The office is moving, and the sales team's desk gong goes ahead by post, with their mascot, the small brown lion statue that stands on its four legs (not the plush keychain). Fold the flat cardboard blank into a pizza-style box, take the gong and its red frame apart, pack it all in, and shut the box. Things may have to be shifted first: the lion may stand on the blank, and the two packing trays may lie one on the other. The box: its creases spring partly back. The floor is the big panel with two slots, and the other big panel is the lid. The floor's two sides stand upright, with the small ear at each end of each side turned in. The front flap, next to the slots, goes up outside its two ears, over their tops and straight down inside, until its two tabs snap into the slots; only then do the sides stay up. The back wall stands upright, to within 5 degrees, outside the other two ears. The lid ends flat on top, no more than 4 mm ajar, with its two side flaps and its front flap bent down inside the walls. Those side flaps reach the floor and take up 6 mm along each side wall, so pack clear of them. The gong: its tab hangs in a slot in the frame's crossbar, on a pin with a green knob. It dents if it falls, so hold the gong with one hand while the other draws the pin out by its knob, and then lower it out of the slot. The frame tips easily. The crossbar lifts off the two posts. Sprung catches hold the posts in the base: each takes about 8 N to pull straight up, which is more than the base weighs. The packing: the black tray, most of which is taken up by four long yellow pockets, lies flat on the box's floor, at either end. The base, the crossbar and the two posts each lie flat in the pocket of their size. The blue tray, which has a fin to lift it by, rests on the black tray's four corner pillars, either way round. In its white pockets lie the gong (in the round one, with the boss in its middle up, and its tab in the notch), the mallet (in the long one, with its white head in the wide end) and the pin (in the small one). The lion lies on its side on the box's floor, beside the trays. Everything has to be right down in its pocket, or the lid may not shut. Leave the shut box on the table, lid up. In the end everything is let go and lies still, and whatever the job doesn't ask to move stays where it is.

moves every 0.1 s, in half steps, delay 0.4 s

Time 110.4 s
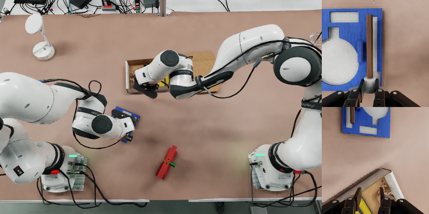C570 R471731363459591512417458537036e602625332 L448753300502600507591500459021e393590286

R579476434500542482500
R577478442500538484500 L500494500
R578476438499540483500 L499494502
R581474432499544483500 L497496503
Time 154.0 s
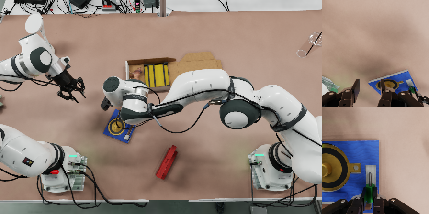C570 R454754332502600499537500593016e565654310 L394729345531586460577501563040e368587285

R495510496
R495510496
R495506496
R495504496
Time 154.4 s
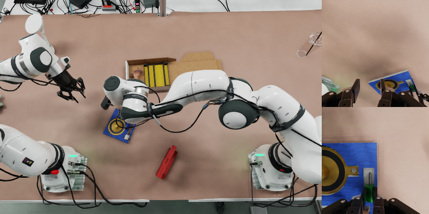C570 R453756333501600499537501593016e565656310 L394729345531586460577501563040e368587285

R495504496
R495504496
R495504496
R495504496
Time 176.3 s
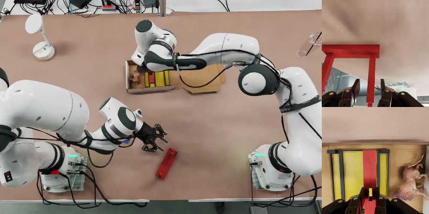C570 R483741394501600500400501491022e585651334 L503733283566566464548500588040e403593283

R503498497
R503498497
R501498496
R500498494
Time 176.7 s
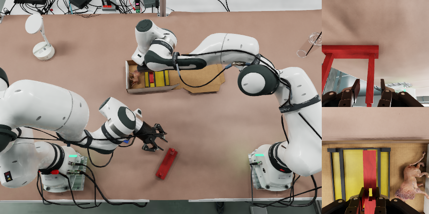C570 R483741395501600500400501492022e585651334 L503733284566566464548500588040e403593283

R498498493
R498498493
R500498494
R501500496
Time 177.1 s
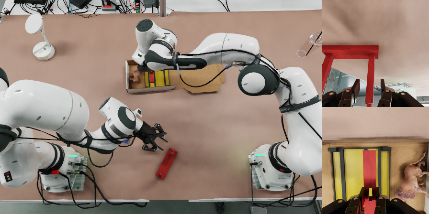C570 R484741395501600500400501492022e585651334 L503733284566566464548500588040e403593283

R503500497
R503500497
hold
hold
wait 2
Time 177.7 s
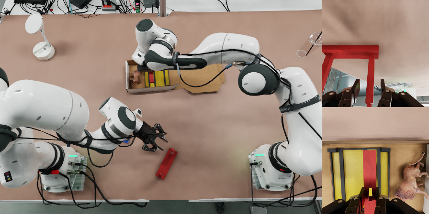C570 R483741394501600500400501492022e585651334 L503733284566566464548500588040e403593283

hold
R500508500 L509508492
R500520500 L522516484
R499534502 L528522480
R497546503 L534526479
R495554509 L534524485
R494558510 L532522491
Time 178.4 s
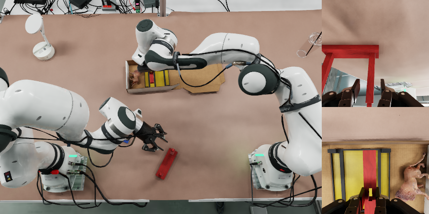C570 R484742394501600499400501492022e585651334 L503733284566566464548500588040e403593283

R491550511 L528518495
R491540511 L524514497
R489532512 L522512496
R489526512 L521512494
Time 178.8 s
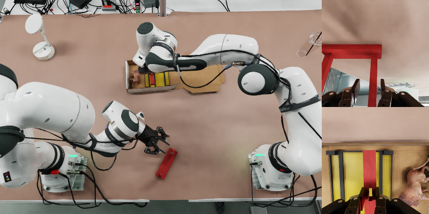C570 R484746393502600498400501491022e585652334 L505736280566565463548501588040e407595283

R488520514 L519512493
R488516514 L518512495
R488514514 L518512495
R488514514 L518510495
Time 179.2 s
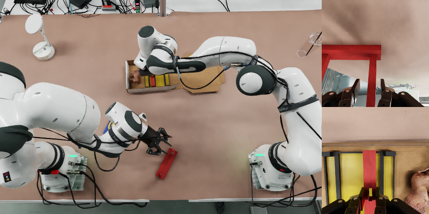C570 R485751393501600497400501491022e585655335 L508738280566565463548501588040e410596284

R488512514 L517510496
R488512514 L517510496
R489512512 L517510496
R491510511 L517508496
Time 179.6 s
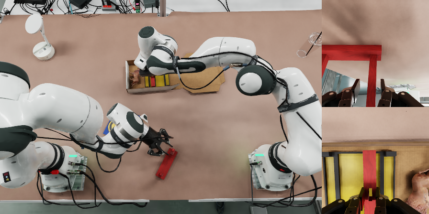C570 R485752393501600497400501491022e585655335 L509739279566565463548501587040e411597284

R492508509 L515508498
R493508508 L514508496
R498508506 L513506498
R500510506 L513506498
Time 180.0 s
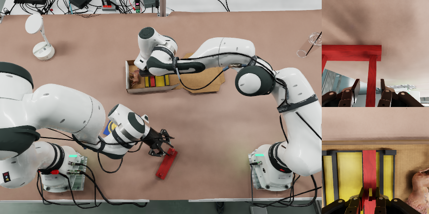C570 R484753393501600498400501492022e585656335 L510740279566565463548501587040e413598284

R503510505 L510504498
R503510505 L510504498
R503508505 L508502499
R503510505 L508502499
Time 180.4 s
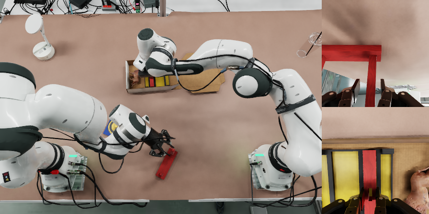C570 R483754394500600499400500492022e584658334 L511741278566565463548501587040e414599284

R503510505 L508502499
R503510505 L506502500
R503510505
R503510505
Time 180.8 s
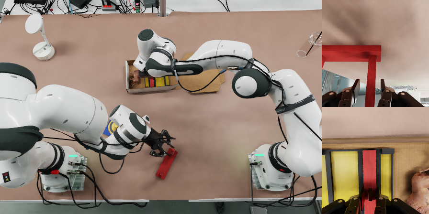C570 R483755394500600499400500492022e583658334 L511741278566565463548500588040e414599284

R503508505 L499500504
R503508505 L499498504
R502504504
R502504504
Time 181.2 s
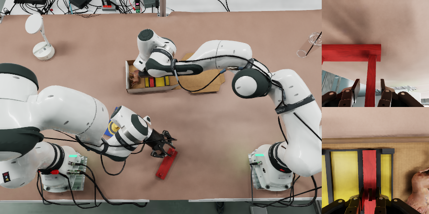C570 R483756394500600499400500492022e583659334 L512741278566566464548500588040e415599284

R502504504
R503504503
R503504503
R503504503
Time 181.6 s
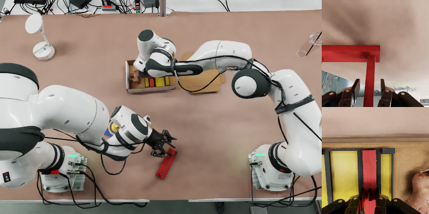C570 R483756394500600499400500492022e583659334 L512741278566566464548500588040e415599285

R503504503
R503504503
R503504503
R503504503
R502498501
R503494500
R501488498
R501484496
R501478498
R503474500500502500490
R503474500
R501474496
R500474494
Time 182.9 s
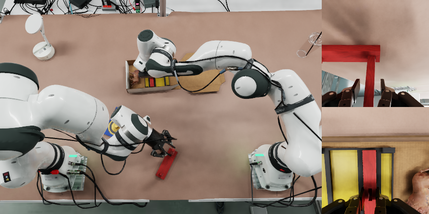C570 R483756394501600500400501491022e583659334 L512741278566566464548500588040e415599285

R499474492
R499474492
R499474492
R499474492
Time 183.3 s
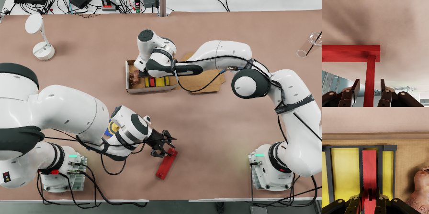C570 R484756395501600501400501492022e583659334 L512741278566566464548500588040e415599285

R499476492
R501480490
R505488488
R508496488
R512504486
R511504488
R506504490
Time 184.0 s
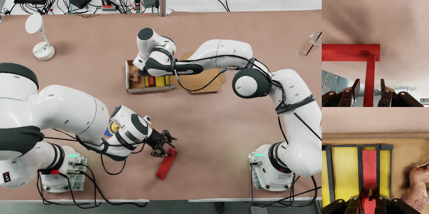C570 R482753396500600502400500492022e583658334 L512741278566566464548500588040e415599285

R504500493
R500496497
hold
hold
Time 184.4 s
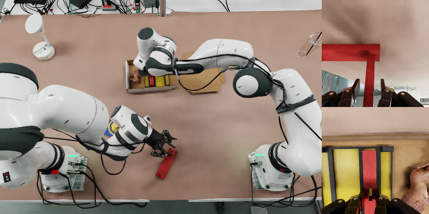C570 R483753395500600500400500492022e584657334 L512741278566566464548500588040e415599285

hold
hold
hold
hold
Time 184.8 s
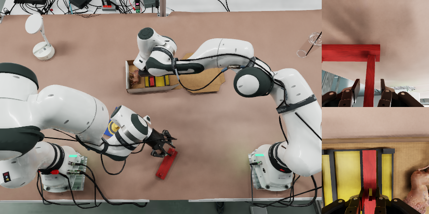C570 R484753394501600500400501492022e584656334 L512741278566566464548500588040e415599285

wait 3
R499506502
R499510504503500500490
R499510504
R499510504
R499508504
R498508506
R498506506
R495506506
R493504505
R492504503
R495506503
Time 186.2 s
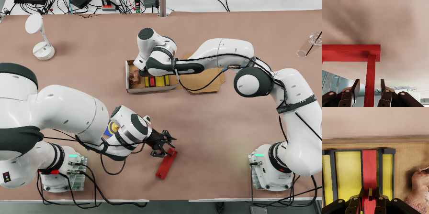C570 R484753394501600500400501492022e584656334 L512741278566566464548500588040e414599285

R496508502
R497512503
R499514504
R499516504
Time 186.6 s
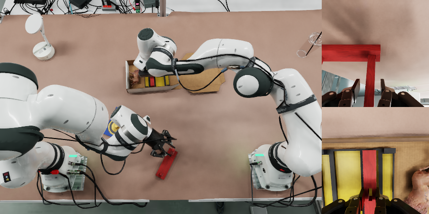C570 R484754394501600500400501492022e584656334 L512741278566566464548500588040e414599285

R499516504
R499516504
R499514504
R498510506
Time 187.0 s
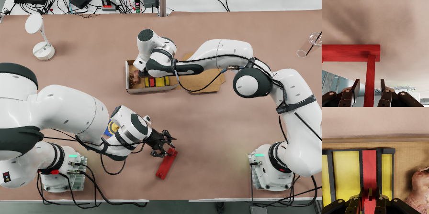C570 R483755394501600501400501492022e584657334 L512741278566566464548500588040e414599285

R498510506
R498510506
R498510506
R498510506
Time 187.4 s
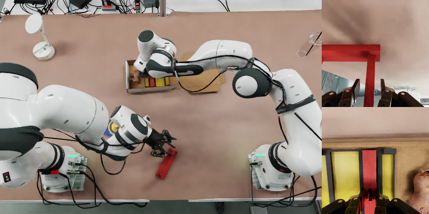C570 R484756394501600501400501492022e584658334 L512741278566566464548500588040e414599285

R498510506
R498510506
R498508506
R498508506
R499508504
R499508504
R499508504
R499508504
R499502502
R500496500
R500490500
R501484498
R499482502
R499478504
R499478504
R499478504
R499480502
R499480502
R500482500
R499482502
R500482500
R500484497
R501488496
R505492494
R508494497
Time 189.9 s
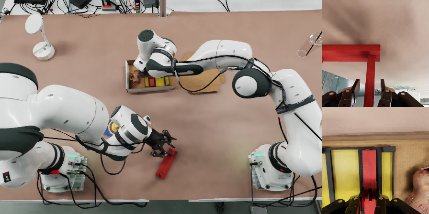C570 R483755395500600501400500493022e584658334 L512741278566566464548500588040e414599285

R508494497
R507496498
R506496500
R504498498
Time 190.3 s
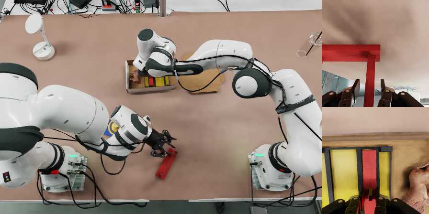C570 R482754395500600501400500493022e583658334 L512741278566566464548500588040e414599285

hold
hold
hold
hold
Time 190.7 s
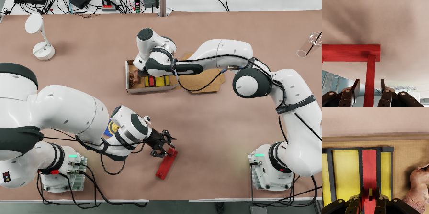C570 R483753395501600501400501493022e583657334 L512741278566566464548500588040e414599285

hold
hold
hold
hold
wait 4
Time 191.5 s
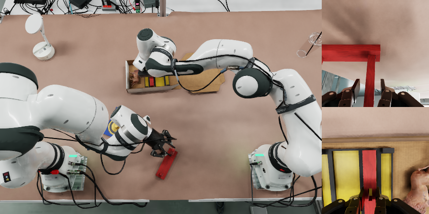C570 R483754395501600501400501492022e583657334 L512741278566566464548500588040e414599285

hold
hold
hold
hold
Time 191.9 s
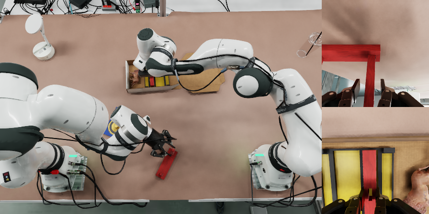C570 R483753395501600501400501492022e584657334 L512741278566566464548500588040e414599285

R496502502
R496506502503500500490
R496506502
R496504502
R497504503
R497504503
R497502503
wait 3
R497504500
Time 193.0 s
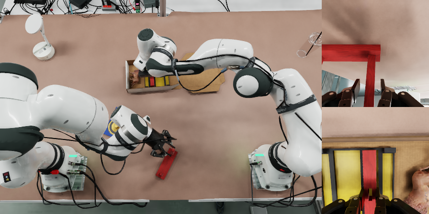C570 R484754395501600501400501492022e584657334 L512741278566566464548500588040e414599285

R499506502
R499510502
R499512502
R499514502
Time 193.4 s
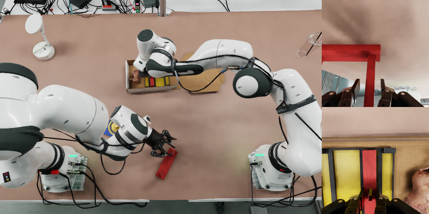C570 R483754395501600502400501492022e584657334 L512741278566566464548500588040e414599285

R497516500
R497518500
R496522499
R497520497
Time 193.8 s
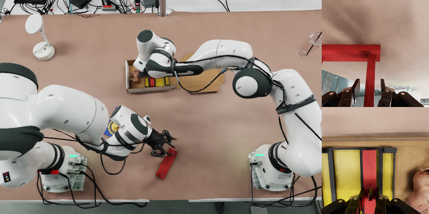C570 R484755395502600502400502491022e583657334 L512741278566566464548500588040e414599285

R497520497
R497518497
R498518499
R498518499
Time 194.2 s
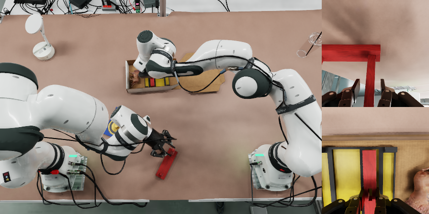C570 R484755395502600503400502491022e583657334 L512741278566566464548500588040e414599285

R498518499
R498516499
R497512500
R496508502
R496508502
R496508502
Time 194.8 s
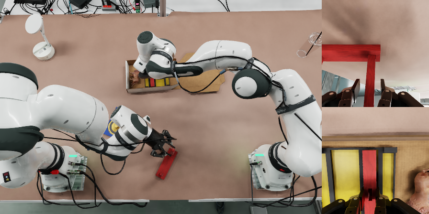C570 R484756395502600503400502491022e583657334 L512741278566566464548500588040e414599285

R496508502
R496508502
R497508500
R497508500
R497508500
R497508500
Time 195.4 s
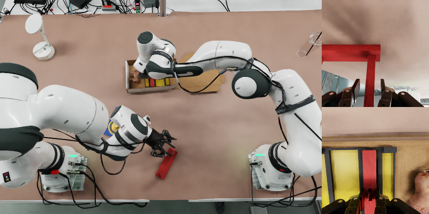C570 R484757395502600503400502492022e583657334 L512741278566566464548500588040e414599285

R497508500
R497508500499500502514
R497508500499500502508
R497508500499500502508
R498508499
R498506499
R501506498
R501506498
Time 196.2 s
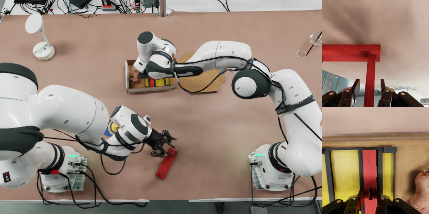C570 R484757395502600503400502493029e583658334 L512741278566566464548500588040e414599285

R501506498
R501506498
R501506498
R501506498
R501506498
R501506498
R501506498
R503492497
R504478495
R503460497
R503440497
R504424493
R509410489
R529406467
R549406441497496495500
